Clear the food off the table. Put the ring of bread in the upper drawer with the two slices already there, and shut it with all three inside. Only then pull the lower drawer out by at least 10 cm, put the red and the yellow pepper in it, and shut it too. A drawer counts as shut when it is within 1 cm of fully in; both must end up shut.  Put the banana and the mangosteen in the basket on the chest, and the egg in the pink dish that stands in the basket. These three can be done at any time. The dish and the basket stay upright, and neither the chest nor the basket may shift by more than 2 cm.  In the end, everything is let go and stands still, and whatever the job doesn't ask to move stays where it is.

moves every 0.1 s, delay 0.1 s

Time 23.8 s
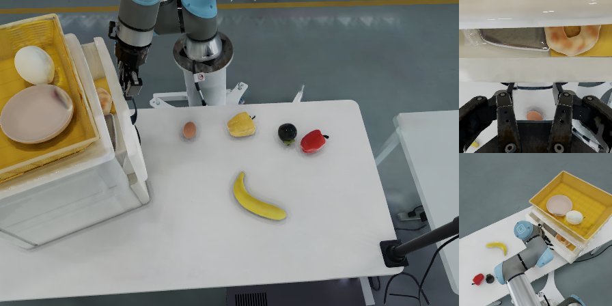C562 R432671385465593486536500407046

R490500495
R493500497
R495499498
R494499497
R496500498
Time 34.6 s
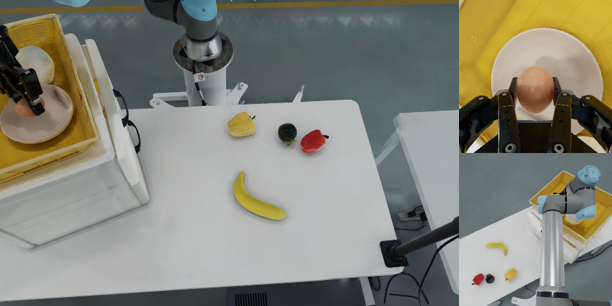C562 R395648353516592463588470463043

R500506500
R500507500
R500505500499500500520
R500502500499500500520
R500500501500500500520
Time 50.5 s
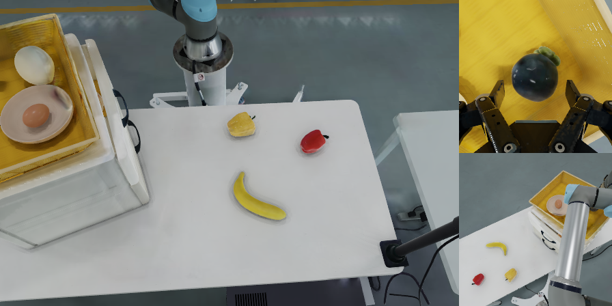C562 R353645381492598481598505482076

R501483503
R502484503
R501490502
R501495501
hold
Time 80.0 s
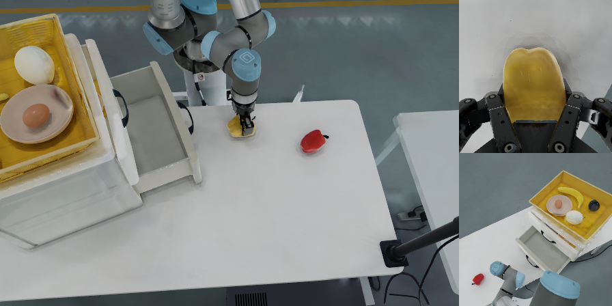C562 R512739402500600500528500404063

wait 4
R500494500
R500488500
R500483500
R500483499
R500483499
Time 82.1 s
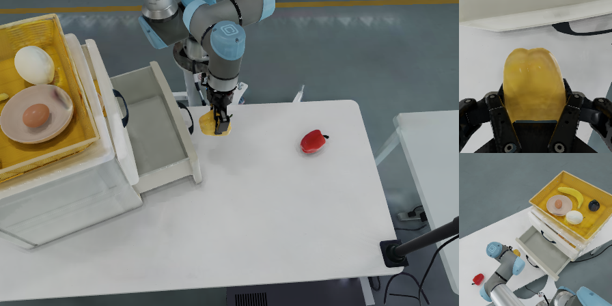C562 R487702381486598489522493403063

R472471492498501504490
R493493498
hold
hold
hold
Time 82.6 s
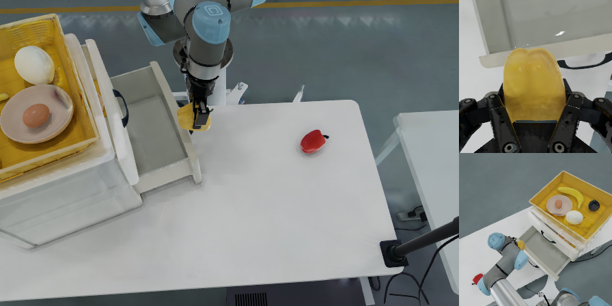C562 R476691378481597487521491403063

R470502500499502504490
R415504506496506512490
R394503511496507516490
R432501510497504510490
R480500503500501503490
R500500500
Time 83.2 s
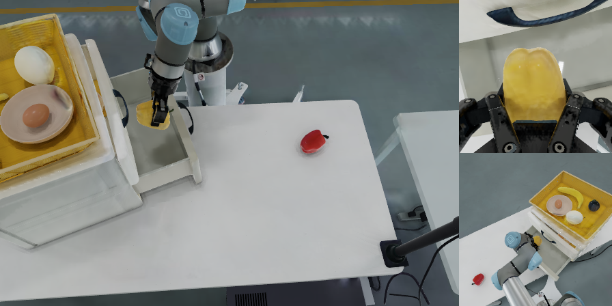C562 R448692381466593485516490402063

hold
hold
hold
R499507497
R495526492
R489552487
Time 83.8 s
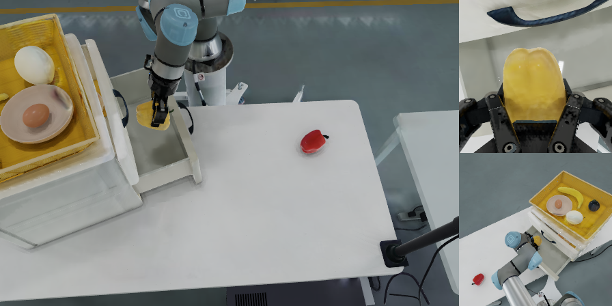C562 R448693380466593485516490402063

R482570488
R479574493
R480564500
R486544503
R493521502
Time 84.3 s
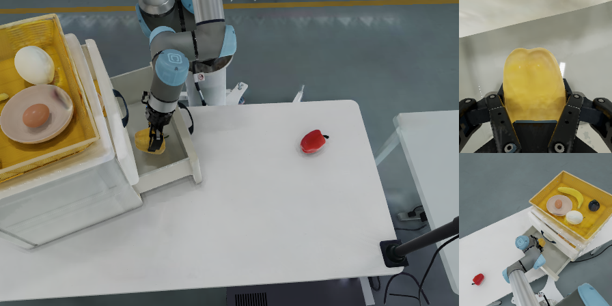C562 R440722376466593485516490402063

R498506501
R500500500
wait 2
R499506500
R498512499
R497514499
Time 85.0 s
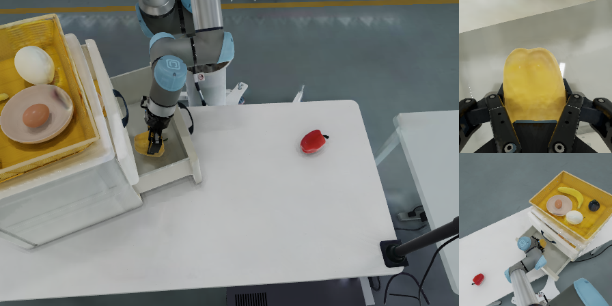C562 R439726376466593485516490402063

R497510499
R498508500
R498508500
R498508500
R498505500500500500520
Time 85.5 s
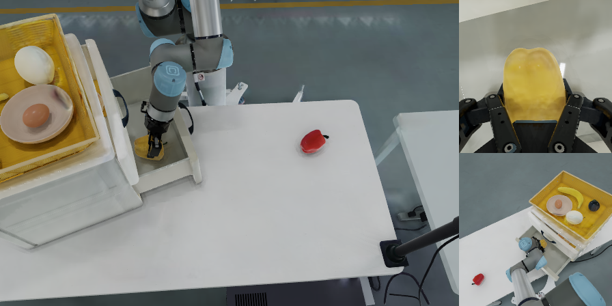C562 R438730376466593485516490402063

R499502501500500500520
R500501501500500500520
R500500500500500500514
hold
hold
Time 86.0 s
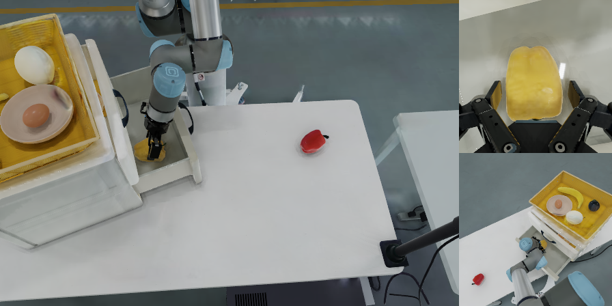C562 R437731376466593485516490402082

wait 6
R502495501
R503489502
R505484502
R505483501
R505484501
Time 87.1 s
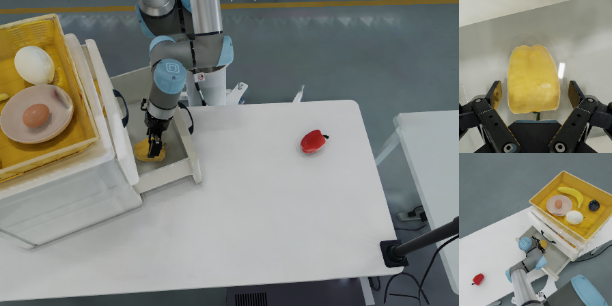C562 R438727377466593485516490402082

R503489501
R502489501
R503487501
R504484501
R505484502
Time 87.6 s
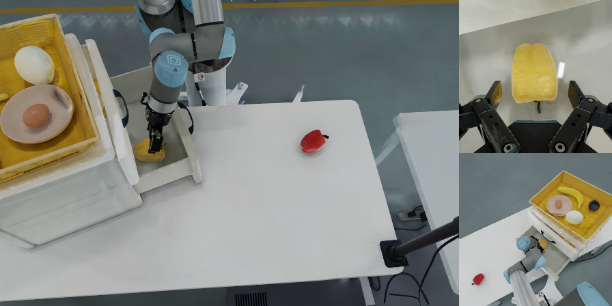C562 R440721377466593485516490402082

R504484501
R503489501
R501495500
hold
hold
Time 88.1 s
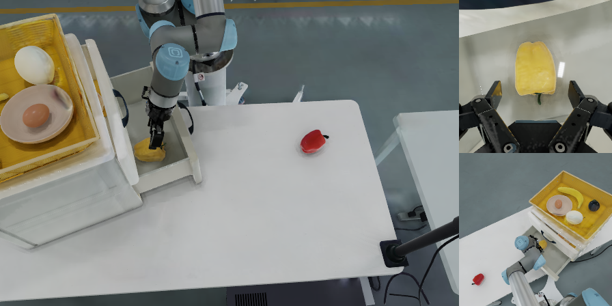C562 R441717378466593485516490402082

hold
R513488492500498499500
R541460478501494495500
R566432469502490491500
R561434477502491491500
R533464490501495495500
R509491498
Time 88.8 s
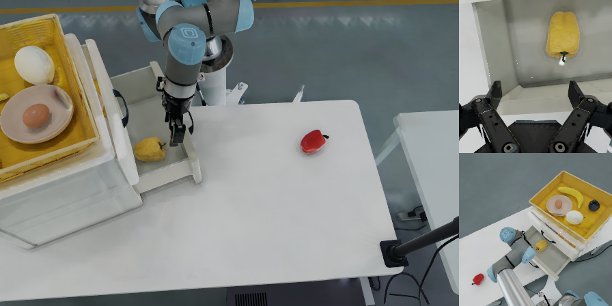C562 R460696369476596484525490404082

hold
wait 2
R512504497500499499500
R545512490501496497500
R592523484503492494500
R635533485505489491500
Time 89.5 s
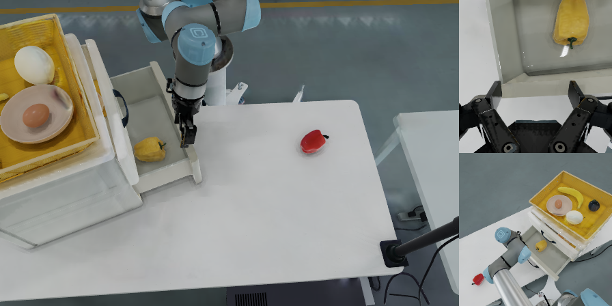C562 R471698367479597484528490405082

R664541499507487489500
R610529505505491493500
R613531520506491494500
R623535536507490494500
R608531533506491495500
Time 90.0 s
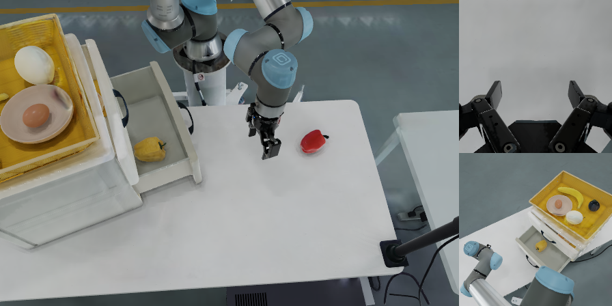C562 R530713368494599491542494410082

R587527538506493496500
R576525539506494497500
R576525542506493497500
R532511520502497499500
R508502505
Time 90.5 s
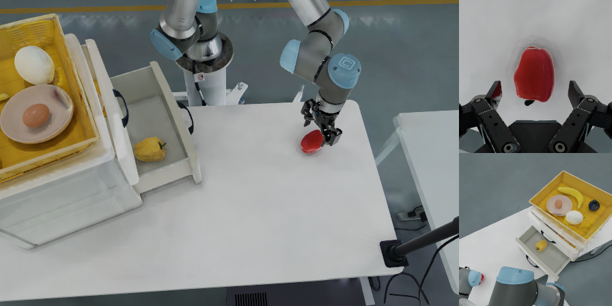C562 R569726385500600500553500415082

hold
hold
hold
R500504499500500500506
R500509499500500500506
R500514499500500500506
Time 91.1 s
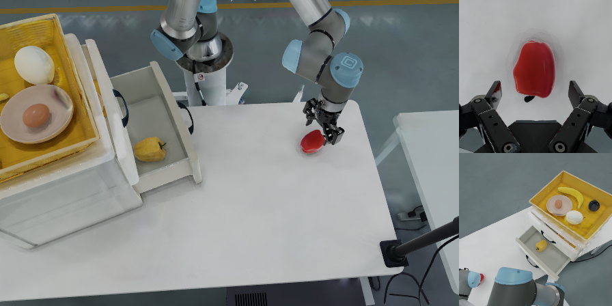C562 R570727386500600500553500415085

R499516500
R499517500
R499517500
R499516500
R499514500
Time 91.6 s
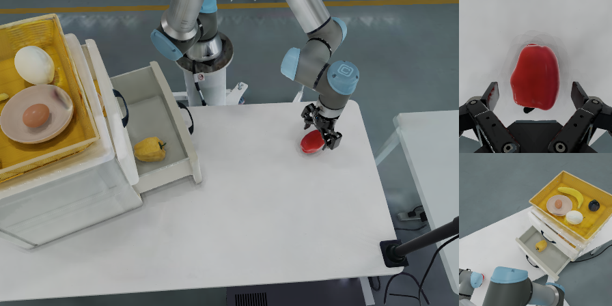C562 R571733386501600500553499415088

R499512500
R499511500
R499510500
R499507500500500501460
R499503500500500501460
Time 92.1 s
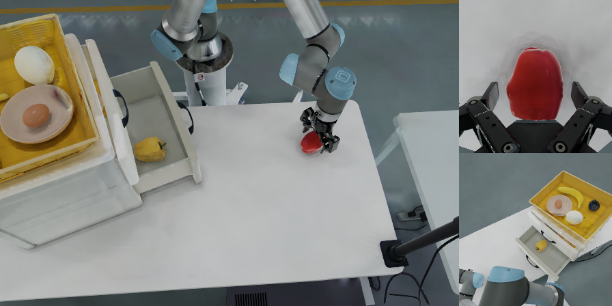C562 R571738386501600500553499415088

R499501501500500500460
R500500501501500500460
R500500501501500500460
R499501500501500500460
R499501500500500500460
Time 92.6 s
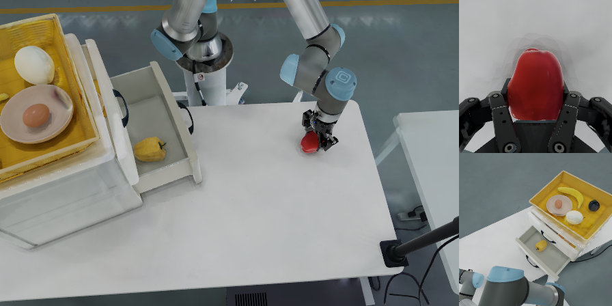C562 R571738386500600500553500415058

R499501500500500500460
hold
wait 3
R499495500
R499489500
R500483500
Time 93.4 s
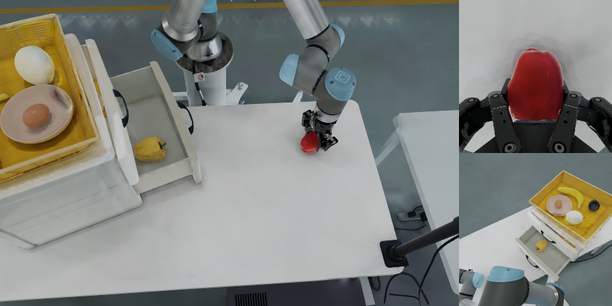C562 R570738386500600500553500415058

R501481499
R501481499
R501488499
R501494499
hold
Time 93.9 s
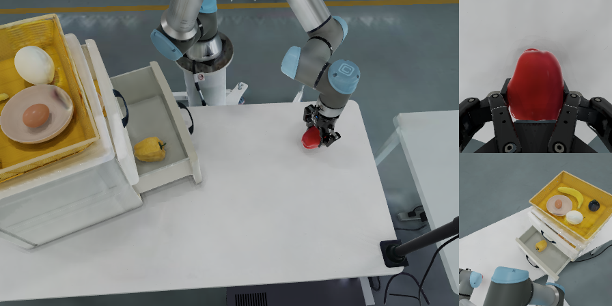C562 R570732386500600500553500415058

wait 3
R488492494499501500490
R456476481498504499490
R409455467495507499490
R365439464493511498490
R403458479495507499490
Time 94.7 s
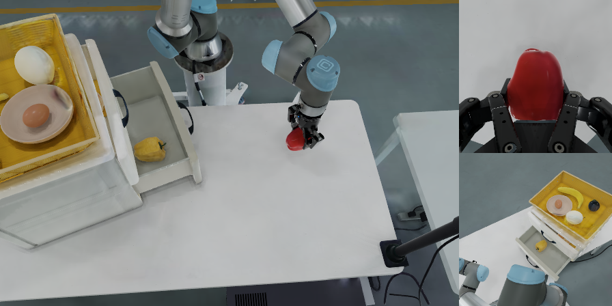C562 R549721378501600496547496412058

R390458492495509500490
R369457506493510501490
R385461506494510501490
R397470520494509501490
R399475532495509502490
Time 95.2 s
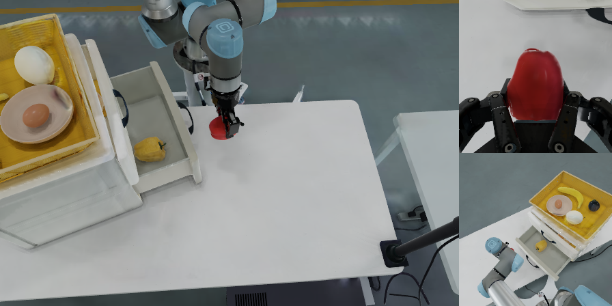C562 R496701376500599486534487407058

R383472543493511503490
R430485532496507503490
R470495516499503501490
R494500504
hold
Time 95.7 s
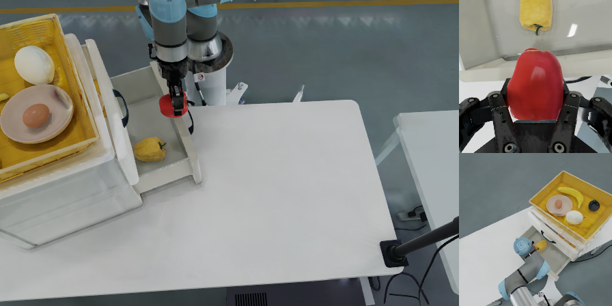C562 R463693389495598480524482405058

hold
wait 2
R482501508499502501490
R444502529497506503490
R413504550495509505490
R423504550496508504490
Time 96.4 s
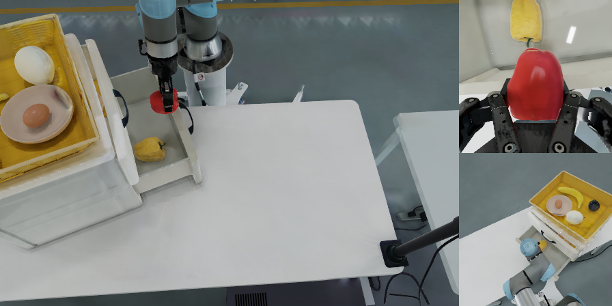C562 R451694395492597479520481404058

R461502528498504502490
R490501508
hold
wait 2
R499505498
R498518494
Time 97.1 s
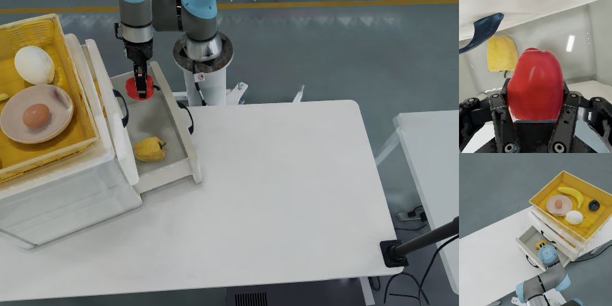C562 R437694405489597477516478404058

R496535491
R495550491
R493557493
R492559498
R493553503
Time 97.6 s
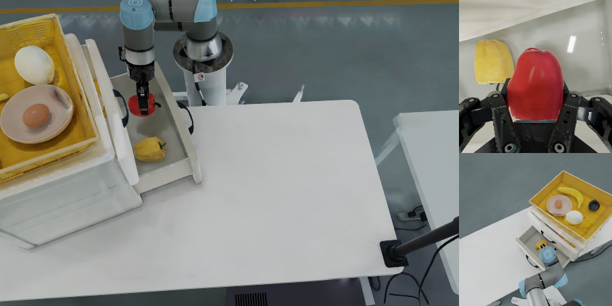C562 R435713401488596476516478404058

R494543507
R496527506
R498512503
R500503501
hold
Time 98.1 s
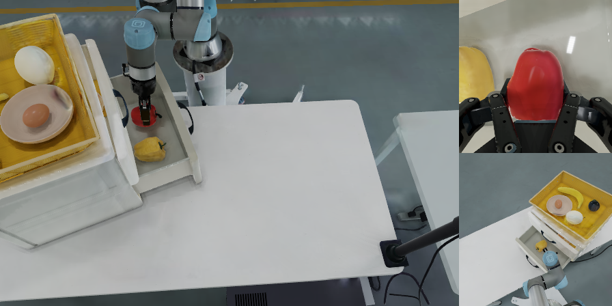C562 R433727403488597477516479404058

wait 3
R499506499
R499512499
R498513499
R499509500
R499507500
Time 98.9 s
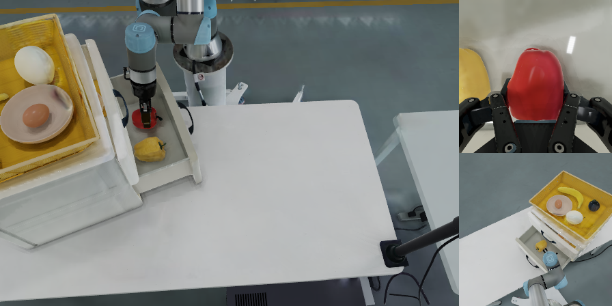C562 R432731403489597477516478404058

R499507500
R499507500
R499504500500501500520
R499502500500501500520
R499500501500501500520
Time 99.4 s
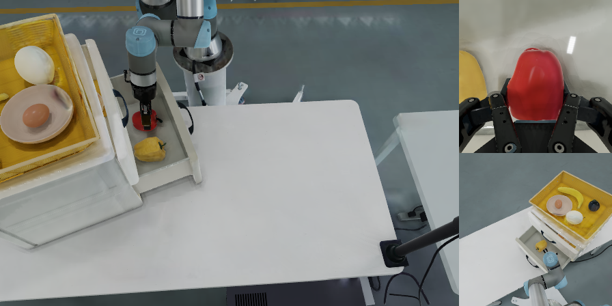C562 R432733403488597476515478404061

R500500501500500500514
R500500500
hold
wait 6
R500494500
R501488501
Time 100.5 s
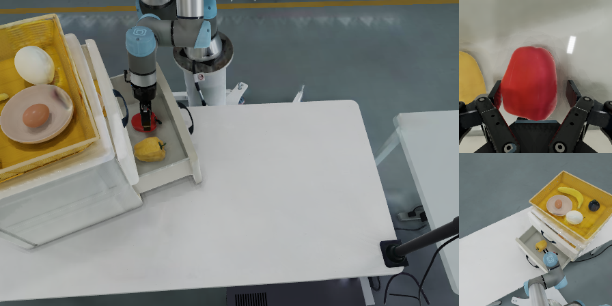C562 R432733403488597477515478404078

R502483501
R503484501
R502484501
R502484501
R502484501
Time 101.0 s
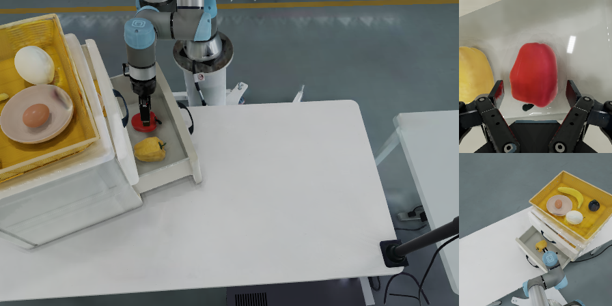C562 R433726403488597476515478404078

R502484501
R502484501
R502484501
R502490501
R501496501
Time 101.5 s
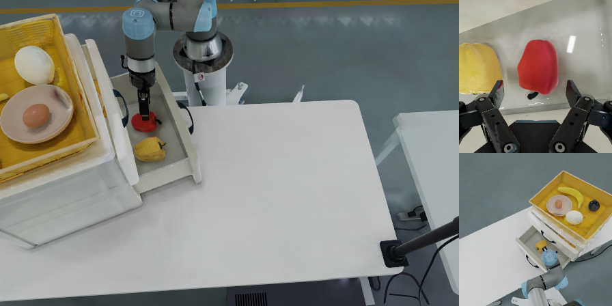C562 R434719403488596476515478404078

hold
hold
R500500499501500502500
R502498495504500505500
R504494489506500510500
R507488484508500515500
